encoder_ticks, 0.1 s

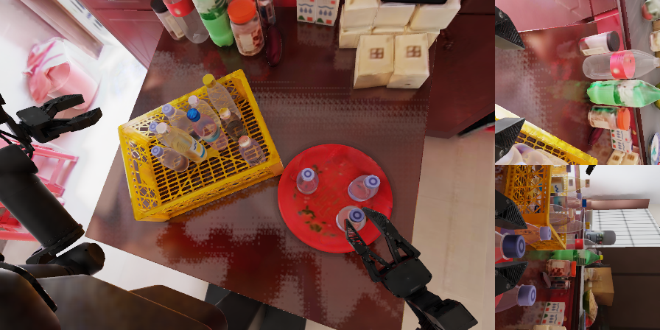R joints 37 -18 -19 -88 -34 -37 72, 246 -286 154, 68 73 -1, 73 -68 1, 41. L joints 3 7 48 -129 -31 46 -90, 375 452 235, 76 -28 -58, -35 -94 -1, 82. Camera 195 -181 731, 19 27 -94, 25 -94 -22
2469,1843,1827,1049,1662,1628,2869,41,2088,2128,2593,586,1692,2575,1026,82

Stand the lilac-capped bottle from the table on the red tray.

2487,1825,1828,1053,1636,1613,2872,46,2129,2177,2566,590,1750,2573,1067,46
